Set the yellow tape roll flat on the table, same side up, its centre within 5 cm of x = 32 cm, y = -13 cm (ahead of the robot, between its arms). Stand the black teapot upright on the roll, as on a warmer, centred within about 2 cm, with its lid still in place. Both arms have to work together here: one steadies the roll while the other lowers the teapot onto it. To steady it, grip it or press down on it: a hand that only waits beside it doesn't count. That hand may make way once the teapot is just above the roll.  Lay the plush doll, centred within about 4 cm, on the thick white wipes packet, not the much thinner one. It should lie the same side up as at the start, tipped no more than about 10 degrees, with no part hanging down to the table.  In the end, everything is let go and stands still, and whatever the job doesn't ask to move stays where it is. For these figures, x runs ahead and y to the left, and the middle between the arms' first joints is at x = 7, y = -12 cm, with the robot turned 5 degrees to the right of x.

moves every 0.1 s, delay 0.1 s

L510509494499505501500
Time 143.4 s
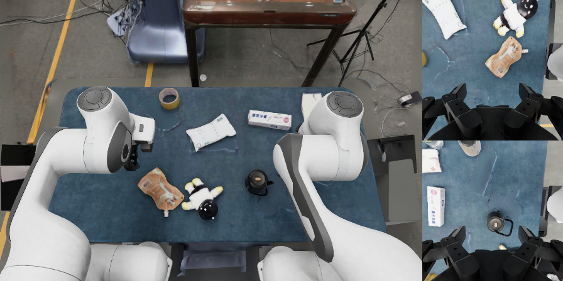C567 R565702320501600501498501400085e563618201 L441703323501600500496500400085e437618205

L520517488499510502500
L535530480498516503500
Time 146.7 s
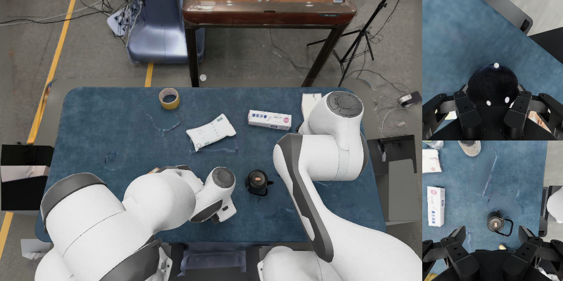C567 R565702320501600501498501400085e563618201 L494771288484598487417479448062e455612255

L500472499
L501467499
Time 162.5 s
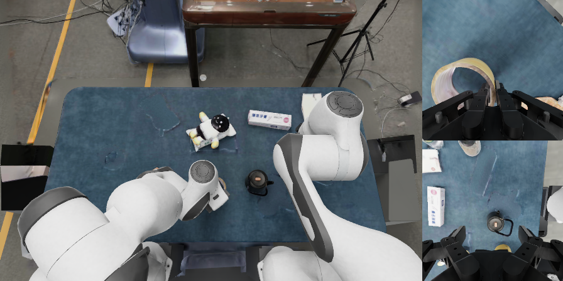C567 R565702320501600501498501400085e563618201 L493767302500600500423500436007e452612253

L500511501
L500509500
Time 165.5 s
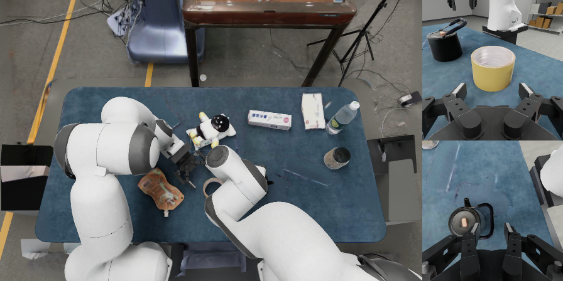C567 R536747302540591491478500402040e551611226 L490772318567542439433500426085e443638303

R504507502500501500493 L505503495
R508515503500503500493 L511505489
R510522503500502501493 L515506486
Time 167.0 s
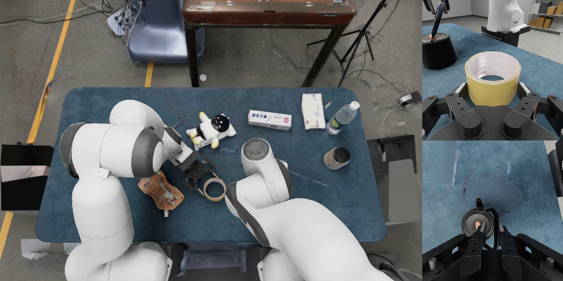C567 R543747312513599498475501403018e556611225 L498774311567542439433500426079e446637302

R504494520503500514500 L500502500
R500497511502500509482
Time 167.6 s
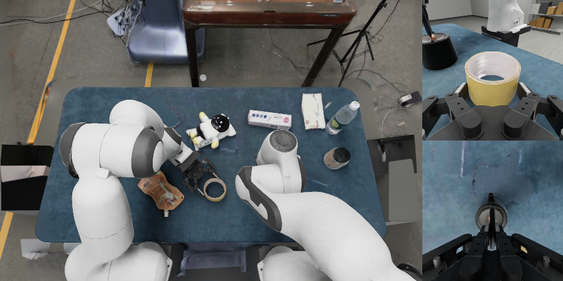C567 R545746317500600500475500403007e559610226 L498774311567542439433500426079e446637302

R499499500500500500493
R499490500
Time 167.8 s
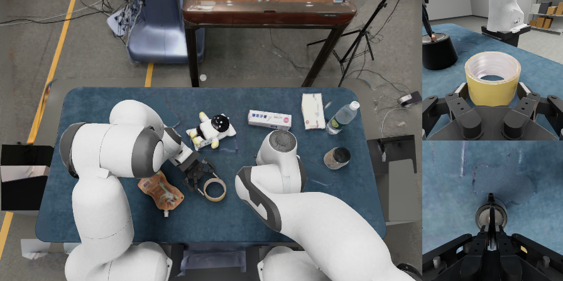C567 R544746317500600500475500403007e559610226 L498774311567542439433500426079e446637302

R499481500
R500471500
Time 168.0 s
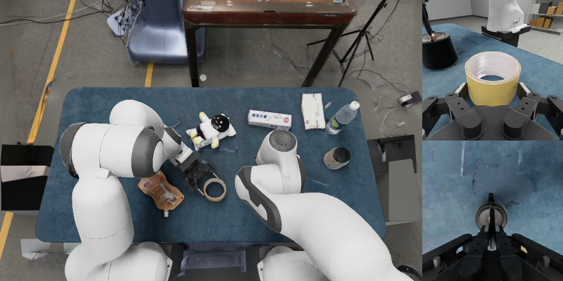C567 R544742317500600500475500403007e559611223 L498774311567542439433500426079e446637302

R500468500
R500473500
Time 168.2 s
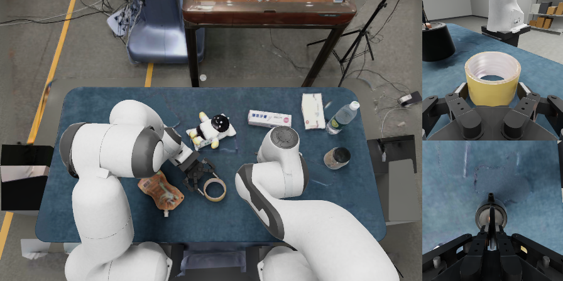C567 R544736317500600500475500403007e559612217 L498774311567542439433500426079e446637302

R500478500
R501490500
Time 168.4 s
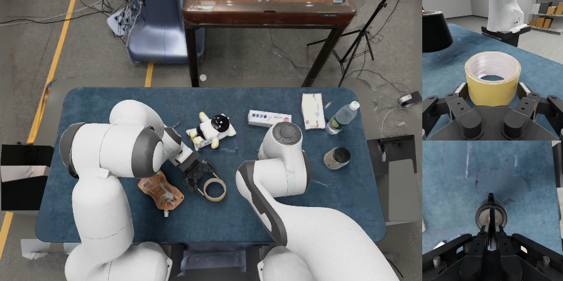C567 R544732317500600500475500403007e560613214 L498774311567542439433500426079e446637302

R501497500
hold
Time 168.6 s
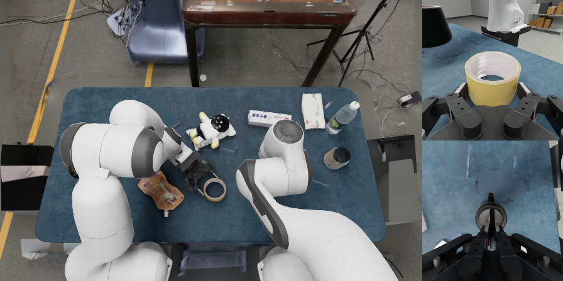C567 R544731317500600500475500403007e560614212 L498774311567542439433500426079e446637302

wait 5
R491492498
R482486496
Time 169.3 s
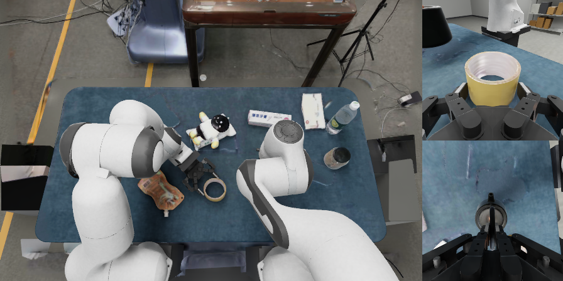C567 R544731317500600500475500403007e560614212 L498774311567542439433500426079e446637302

R466479492500497500493
R458478489500495500493
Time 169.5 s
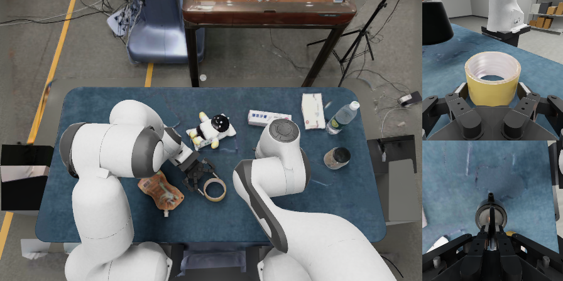C567 R539727317500600500477501403007e561614210 L498774311567542439433500426079e446637302

R450486487500489500493
R447494487499483500493
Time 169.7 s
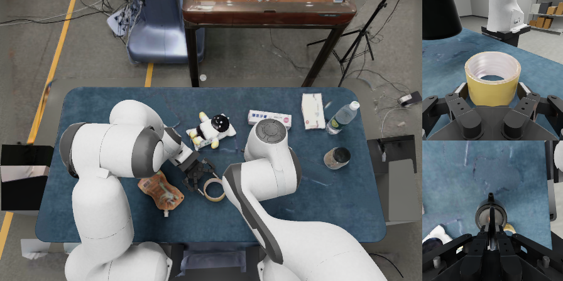C567 R530723314501600501483501402007e562615208 L498774311567542439433500426079e446637302

R444501487499480501493
R444501488499480501493
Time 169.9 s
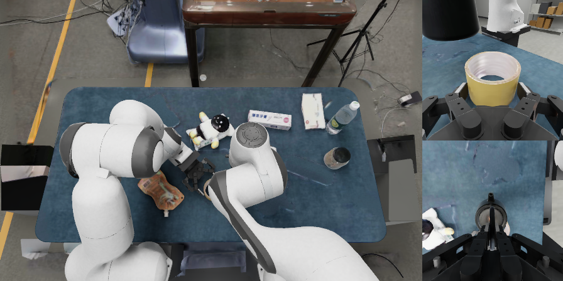C567 R516723310501600500501500400007e563614210 L498774311567542439433500426079e446637302

R456506491500484501493
R467514492500488500493
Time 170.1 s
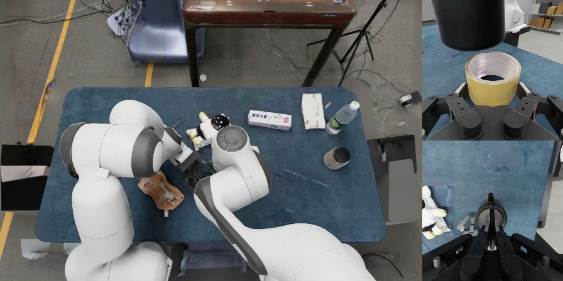C567 R508723309500600500511500401007e563613213 L498774311567542439433500426079e446637302

R486519498500494500493
R496519500
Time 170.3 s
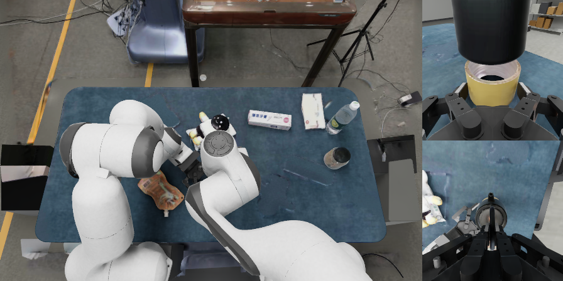C567 R502726307500600500518500402007e562612217 L498774311567542439433500426079e446637302

R502513501
R501510500
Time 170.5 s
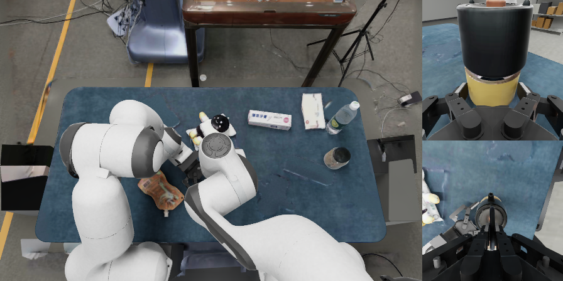C567 R502729307500600500519500402007e560612219 L498774311567542439433500426079e446637302

R499504500
hold
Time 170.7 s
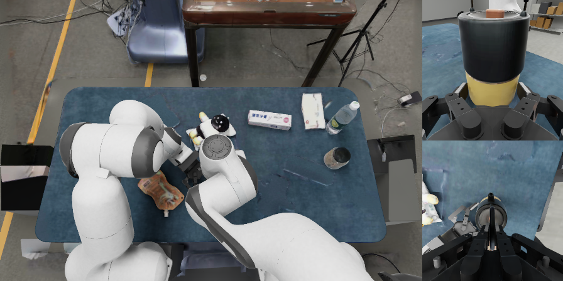C567 R502731307500600500519500402007e560611220 L498774311567542439433500426079e446637302

hold
hold
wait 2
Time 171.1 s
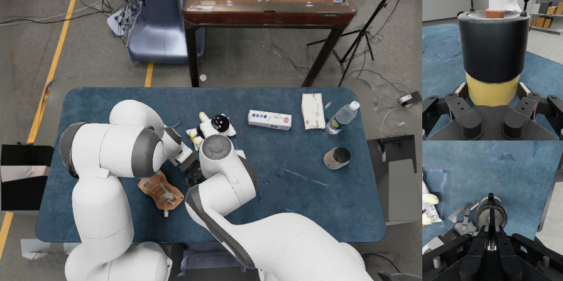C567 R502731307500600500519500402007e560611220 L498774311567542439433500426079e446637302

hold
hold
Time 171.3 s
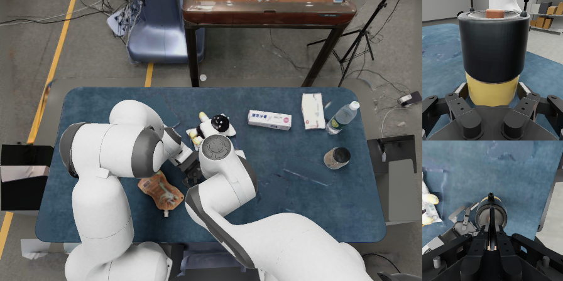C567 R502731308500600500519500402007e560611220 L498774311567542439433500426079e446637302

R501501499500500500514 L500502500500500500514
R501501499500500500511 L500501500500500500506
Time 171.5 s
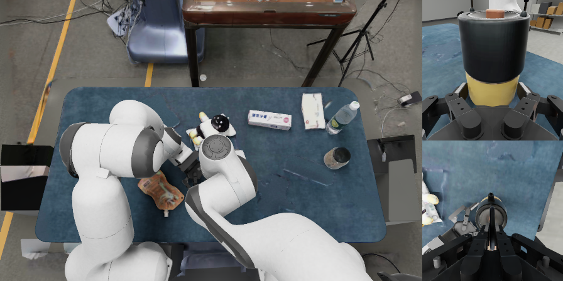C567 R502731308500600500519500402007e560611220 L498774311567542439433500426079e446637302

R500500499500500500511 L499501500500500500506
L499500501
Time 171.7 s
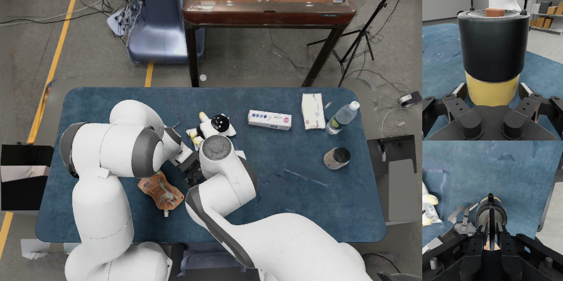C567 R502731307500600500519500402018e560611220 L498775310567542439433500426085e446638302

R500487500500500500512 L492495509
R501476499500500500512 L484493516
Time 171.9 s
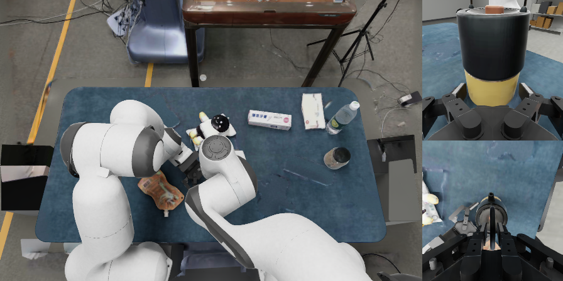C567 R502730307500600500519500402021e560612219 L498775311567542439433500426085e446638302

R506460500500500500540 L471485525
R511455499499500500533 L466480529
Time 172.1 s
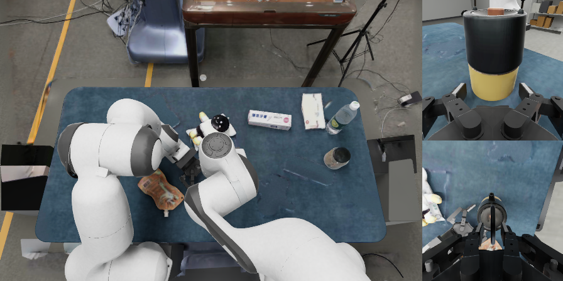C567 R502723308500600501519501402030e562613214 L492773316567542440433501426085e444638302

R533467500499500500540 L467472529
R551482502500500500533 L470468527
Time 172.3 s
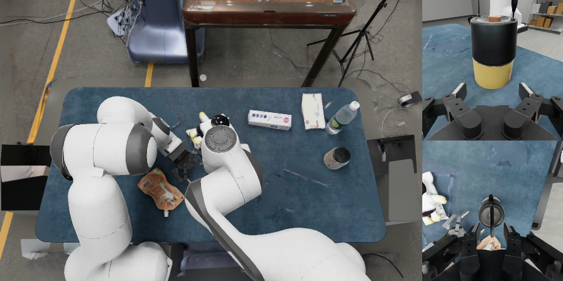C567 R507714308500600500518500402047e565615209 L485768323568542440433501426085e441636302

R559492502500500500533 L478472519
R553491501500499500525 L482479514
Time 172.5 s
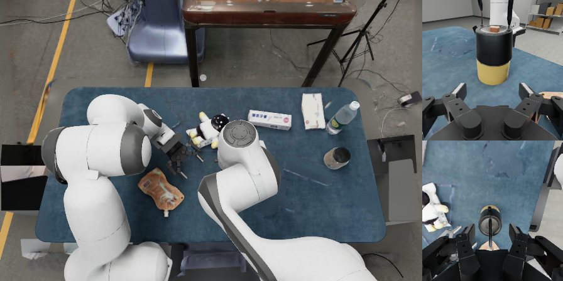C567 R520713308500600500518500402064e567617203 L480762328568542440433501426085e439635300

R538490500500499499521 L492491505
R531493501500500500512 L497497501
